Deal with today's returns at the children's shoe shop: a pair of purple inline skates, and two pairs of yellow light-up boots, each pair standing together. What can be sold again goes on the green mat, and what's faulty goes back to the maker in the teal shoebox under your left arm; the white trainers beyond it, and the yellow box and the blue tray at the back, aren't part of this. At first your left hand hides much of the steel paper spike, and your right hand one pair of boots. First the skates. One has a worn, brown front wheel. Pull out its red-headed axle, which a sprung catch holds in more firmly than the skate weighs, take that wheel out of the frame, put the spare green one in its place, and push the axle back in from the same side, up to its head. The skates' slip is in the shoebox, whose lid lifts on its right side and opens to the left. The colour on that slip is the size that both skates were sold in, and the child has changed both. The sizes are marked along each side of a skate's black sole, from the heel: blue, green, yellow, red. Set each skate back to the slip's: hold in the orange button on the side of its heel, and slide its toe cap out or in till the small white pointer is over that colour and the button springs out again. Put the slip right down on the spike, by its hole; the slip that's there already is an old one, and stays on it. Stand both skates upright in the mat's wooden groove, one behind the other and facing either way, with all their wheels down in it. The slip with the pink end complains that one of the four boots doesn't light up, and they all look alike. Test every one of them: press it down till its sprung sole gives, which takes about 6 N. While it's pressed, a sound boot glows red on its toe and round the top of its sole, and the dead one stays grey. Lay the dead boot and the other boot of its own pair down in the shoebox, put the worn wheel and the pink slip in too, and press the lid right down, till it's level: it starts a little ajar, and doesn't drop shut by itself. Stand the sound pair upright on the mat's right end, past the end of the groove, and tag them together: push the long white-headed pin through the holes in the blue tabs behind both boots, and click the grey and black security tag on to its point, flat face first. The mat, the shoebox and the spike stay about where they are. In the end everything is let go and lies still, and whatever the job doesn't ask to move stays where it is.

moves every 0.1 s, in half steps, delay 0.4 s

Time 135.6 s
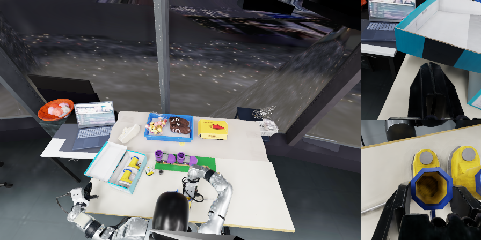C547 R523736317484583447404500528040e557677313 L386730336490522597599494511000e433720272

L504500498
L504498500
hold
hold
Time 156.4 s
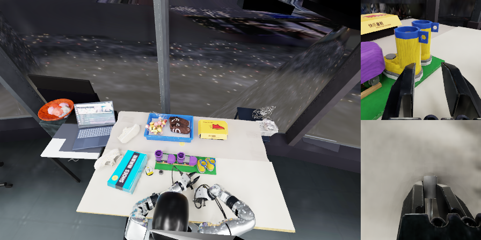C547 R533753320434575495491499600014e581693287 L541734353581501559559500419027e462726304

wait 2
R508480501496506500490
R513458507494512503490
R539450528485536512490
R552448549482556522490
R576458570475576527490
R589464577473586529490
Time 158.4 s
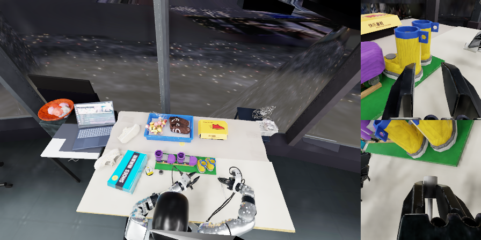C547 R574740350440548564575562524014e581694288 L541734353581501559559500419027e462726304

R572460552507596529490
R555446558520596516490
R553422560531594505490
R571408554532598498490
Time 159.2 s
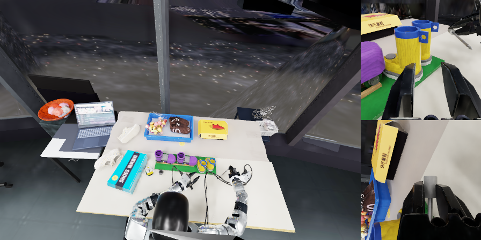C547 R596738369514541590532584457014e575712284 L541734353581501559559500419027e462726304

R502484504506514501490
R488480501506506497490
R488474503508502495490e484512502
R492474505508500495490e486508504
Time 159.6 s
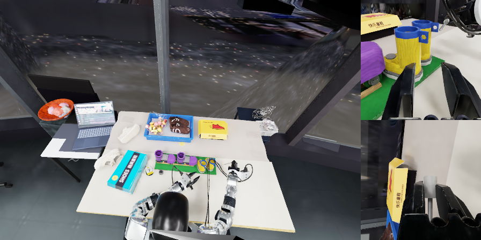C547 R602734374540536584509590457014e566718291 L541734353581501559559500419027e462726304

R499478506506500495490
R503472506505500493490
R499474508506498495490
R497474508506498495490
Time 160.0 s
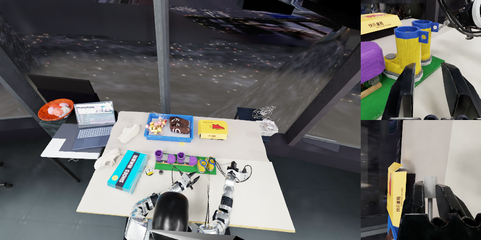C547 R600735374543537582506590457014e564720291 L541734353581501559559500419027e462726304

R497480508506498495490
R500486504
R500492502
hold
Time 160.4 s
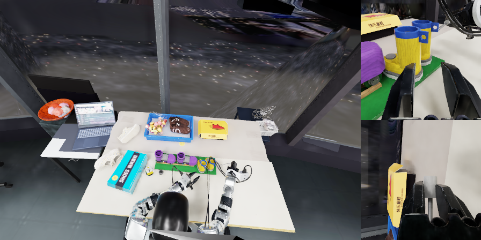C547 R601734374544536582506590457014e563721291 L541734353581501559559500419027e462726304

hold
hold
hold
L521482524486492518500
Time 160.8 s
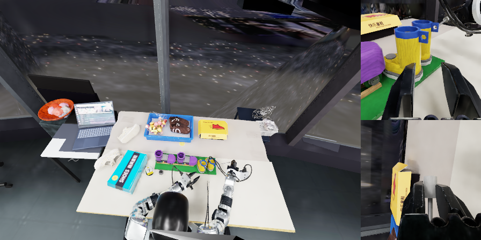C547 R600732375544534583508591459014e563720292 L541734353581501559559500419027e462726304

R500500500 L544464549472486533500
L557456560463482542500
R498500500 L555470560459480545500
R498500500 L543496562466482536500
R498502500500500502490 L537512558475486525500
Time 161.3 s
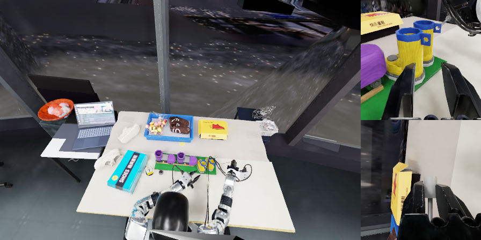C547 R600732375544533584508591459014e563720292 L543731356579507561561501421027e465724307

R496504498 L528524553485490514500
R498504498 L526524549493494507500
L512522539
R498504500 L501522528
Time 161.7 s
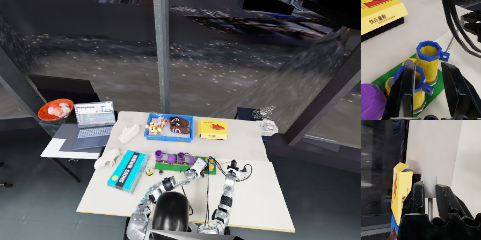C547 R600732375544533584508591460014e563720292 L555722365569534564567501426027e481709317

R498504500 L494522517
L493520511502498504500
L487528506497498508500
L479540506493496513500
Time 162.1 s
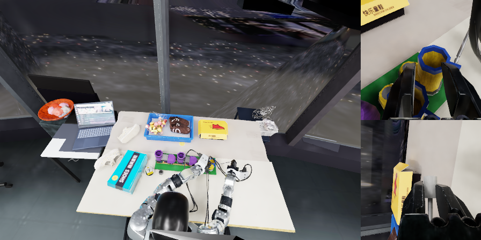C547 R600732375544533584508591460014e563720291 L559727371566541563569498428027e491702317

Re491504505 L482538502493496513500
Re491504505 L480534502495496513500
L482532500495498511500
R504492500 L482534502495498511500
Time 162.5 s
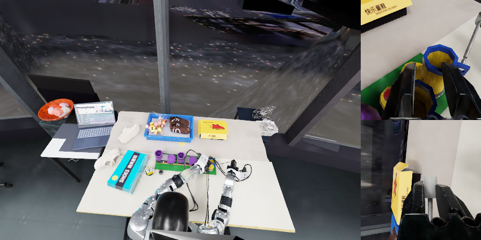C547 R600732375544533584508591460014e563721292 L560728373567539563570497428027e493702316

R500496502 L482534502495498511500
R498496502 L482534502495496513500
R498496502 L482532500495498513500
L482532502495496513500
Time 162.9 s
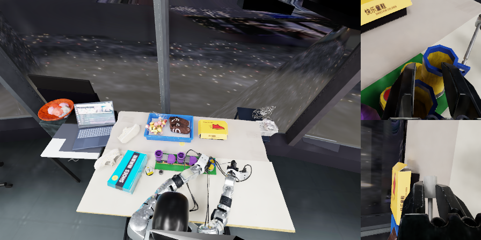C547 R600733374544534583507591459014e562721292 L560728373567539564570497429027e493702316

L482532500495498513500
L480534502493498513500
R498498498 L482532500495498511500
R496496496504500500490 L482534500495498511500
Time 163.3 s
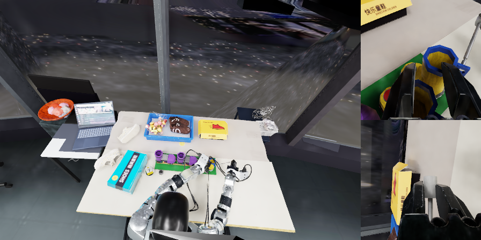C547 R600732374544534583508591459014e562721292 L560728373567539564570497429027e493702316

R493498495 L482534500495498511500
R493502495 L482534502495498513500
R495502494 L482534502493498513500
R495502494 L482534502495496513500
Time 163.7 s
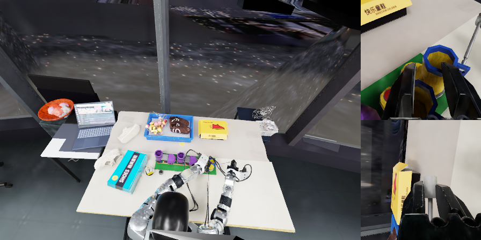C547 R600732375544533584508591460014e562721292 L560728373567539564570497428027e493702316

R493506495 L482532500495496511500
R489506495 L482532500495496511500
R487506495 L482534500493498511500
R487504495 L482534500493498511500
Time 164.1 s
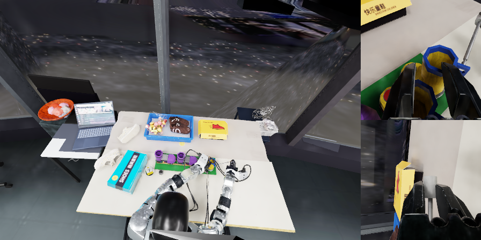C547 R598731374543532584508592462014e561722291 L560728373567539563570497428027e493702316

R491502495 L482534500493498511500
R493498495 L482532502495498511500
R496504496 L480534502495498511500
R496512498 L480534502493496513500
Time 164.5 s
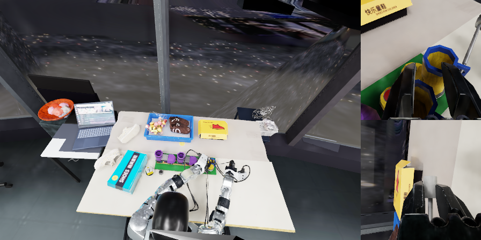C547 R597731374544532584507592461014e560723290 L560728373566539564570497429027e493702316

R494506501 L480534502495496513500
R494500503 L480534502493496513500
R494506501 L482532500495498511500
R492510501 L482534502493498511500
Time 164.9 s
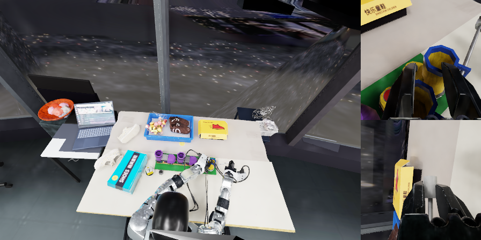C547 R596731373544532584508592461014e560724290 L560728373567539564570497428027e493702316

R494504499 L482534502495498511500
R495496494 L480534502495496511500
R495502494 L482532500495496511500
R495512494 L482534502495496513500
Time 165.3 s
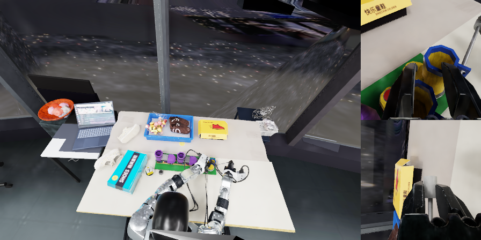C547 R595731373544532584507592461014e559724290 L560728373567539564570497428027e493702316

R490512497 L482534502493498513500
R484508498 L480534502493498513500
R488504499 L482532500495498511500
R494504499 L482532500495498511500
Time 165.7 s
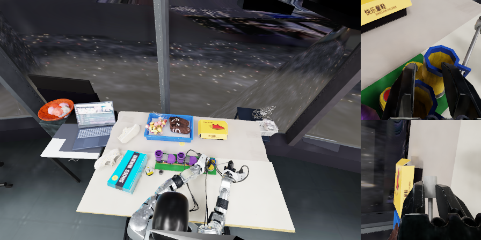C547 R595731373544532584508592461014e559724290 L560728373567539564570497429027e493702316

R496504498 L480534502495496511500
R496504498 L482534500493498511500
R496506498 L482534502493498511500
R496506500 L482534500493498511500
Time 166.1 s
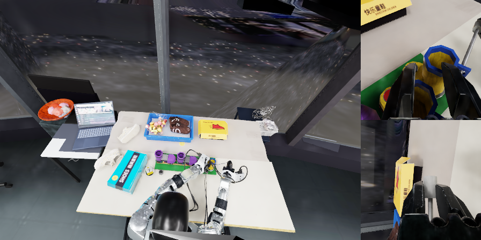C547 R593731373544532584508592462014e558725289 L560728373567539564570497428027e493701316

R498504500 L480534502495496511500
R498504498 L482532500495496511500
R498504498 L480534502495496513500
L482534502493498513500
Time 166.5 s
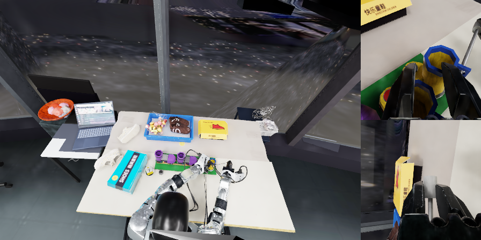C547 R593731373544532584508592461014e558725289 L560728373567539563570497428027e493702316

L480534502493498513500
L482532500495498511500
L482532500495498511500
L480534502495496511500
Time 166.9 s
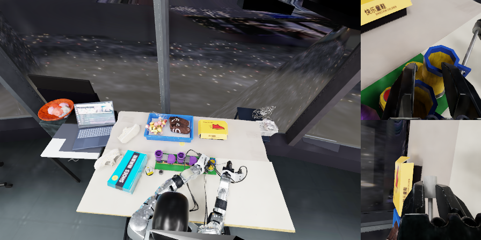C547 R593731372544532584508592461014e558725289 L560728373567539564570497429027e493702316

L482534502495496511500
L482532502495496511500
R492500497 L482532500495498511500
R483498494500502500490 L482532500495498511500
